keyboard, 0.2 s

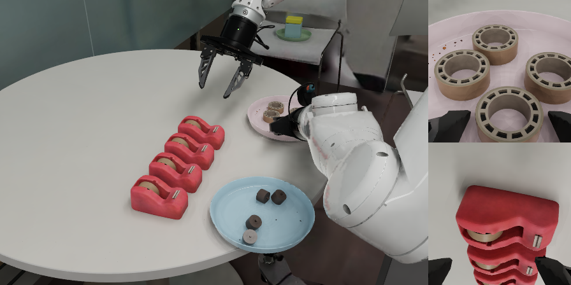R -1 462 885, -41 74 -53, 90 26 -34, 48. L 176 547 874, -17 52 83, 98 0 20, 48. Camera 562, 0 57 82, 100 0 0

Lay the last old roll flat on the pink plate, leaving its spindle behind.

R> x2 L> d1 r10 s5 x1
